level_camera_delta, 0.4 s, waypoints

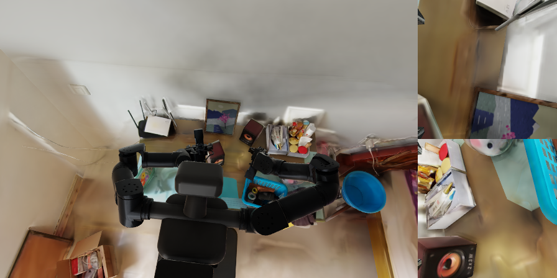R 334 1232 545, 36 81 47, -85 7 52, 106. L -26 1258 608, -6 75 66, 99 -2 11, 107. Camera 1446, 2 89 46, 100 -2 0

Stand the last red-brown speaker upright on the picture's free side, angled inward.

R510498500500500499501 L559507470491490498500
